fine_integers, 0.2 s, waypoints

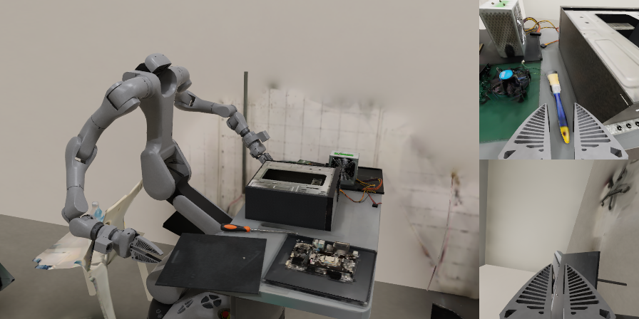R 271 -537 78, 99 -9 -12, -14 -21 -97, 20. L 429 382 74, 69 -14 -71, -13 -99 6, 47. Camera 955 -1606 884, -32 88 -34, 94 34 0
27101,-53724,7803,-14371,12556,-13649,2026,42917,38211,7396,27999,-1526,11488,4673

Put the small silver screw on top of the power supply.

23640,-53581,5093,-11921,13659,-13898,2090,42922,38221,7390,27992,-1516,11483,4806
